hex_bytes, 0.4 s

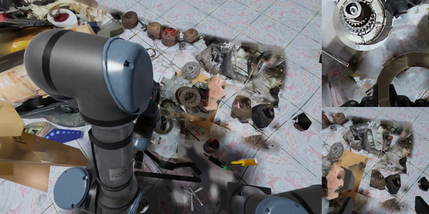R 402 343 250, 8 89 45, 99 -1 -15, 88. L -86 898 241, 0 100 0, 82 0 58, 19. Camera 1008, -6 92 38, 100 7 0

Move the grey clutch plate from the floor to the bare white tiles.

8008008008008008000008067ED778800800800FF9
